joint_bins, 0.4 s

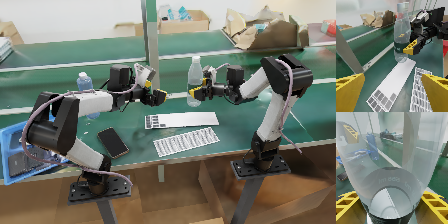R joints 9 88 30 42 -50 -9, 341 -116 162, 49 85 -17, 86 -51 -7, 63. L joints -28 66 35 11 29 8, 279 59 219, 50 -82 -29, -85 -53 3, 93. Camera -497 141 754, 76 -12 -64, -16 -99 0

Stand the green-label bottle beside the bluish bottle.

155 146 148 125 126 127 142 128 128 127 128 128 128 254
